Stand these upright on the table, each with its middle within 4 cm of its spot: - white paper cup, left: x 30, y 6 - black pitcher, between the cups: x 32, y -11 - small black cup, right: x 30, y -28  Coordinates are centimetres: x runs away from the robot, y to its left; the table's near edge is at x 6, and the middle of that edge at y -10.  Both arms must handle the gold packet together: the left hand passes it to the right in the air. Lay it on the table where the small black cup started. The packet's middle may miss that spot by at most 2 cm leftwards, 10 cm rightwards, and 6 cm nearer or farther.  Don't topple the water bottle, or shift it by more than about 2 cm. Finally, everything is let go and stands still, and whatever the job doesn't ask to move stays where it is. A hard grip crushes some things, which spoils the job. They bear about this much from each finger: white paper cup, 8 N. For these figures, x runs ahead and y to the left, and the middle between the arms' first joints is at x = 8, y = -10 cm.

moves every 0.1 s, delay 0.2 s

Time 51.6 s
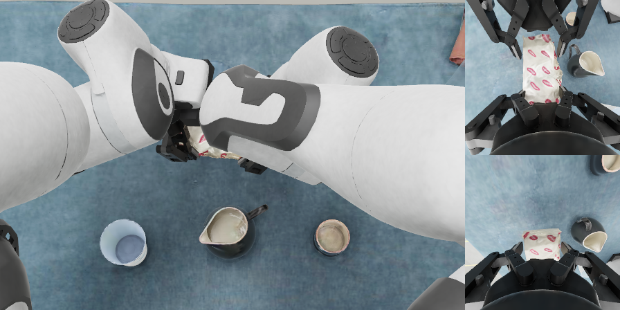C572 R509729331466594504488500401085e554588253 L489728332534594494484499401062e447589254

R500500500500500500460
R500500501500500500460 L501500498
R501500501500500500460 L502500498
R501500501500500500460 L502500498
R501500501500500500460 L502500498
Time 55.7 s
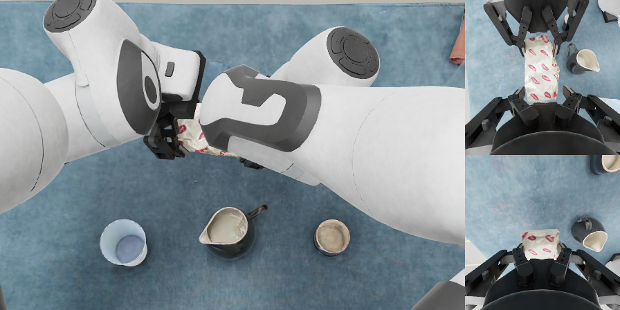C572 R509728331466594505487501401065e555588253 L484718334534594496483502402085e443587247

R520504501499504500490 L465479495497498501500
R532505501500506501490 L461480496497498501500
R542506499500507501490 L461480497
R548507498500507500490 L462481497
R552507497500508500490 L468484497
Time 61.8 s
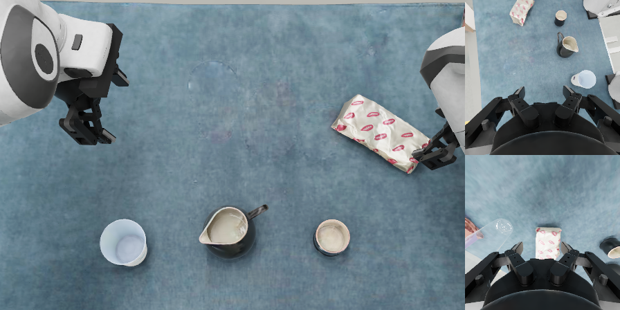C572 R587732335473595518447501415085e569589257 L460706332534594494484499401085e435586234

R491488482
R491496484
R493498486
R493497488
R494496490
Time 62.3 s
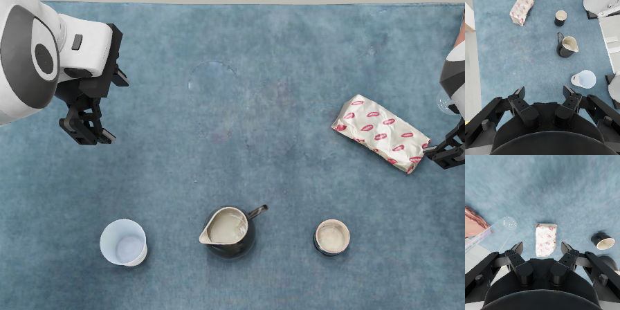C572 R587727333472594519447501415085e570587246 L460706332534594494484499401085e435586234

R495494493
R497494496
R498496498
hold
hold
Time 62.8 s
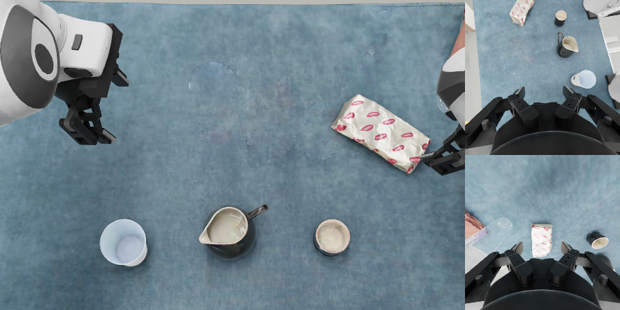C572 R586726330471594518446500416085e570586243 L460706332534594494484499401085e435586234

R500502501
R501502502
R501502502
R502502502
R502502502
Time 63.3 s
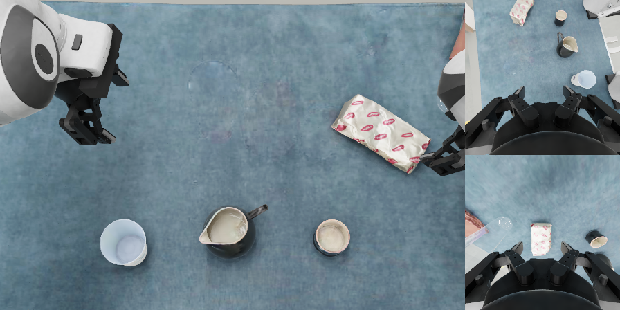C572 R585725330471594519446500416085e570586242 L460706332534594494484499401085e435586234

R502502502
R502502502
R502502502
R502502502
R502502502
R502502502
R502502502
R502502502
R501502502
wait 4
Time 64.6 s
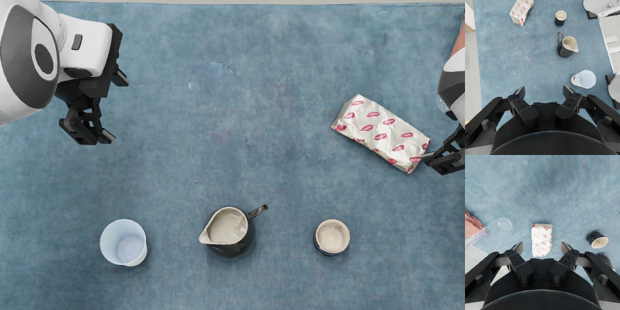C572 R586726330471594518446500416085e570586243 L460706332534594494484499401085e435586234

done
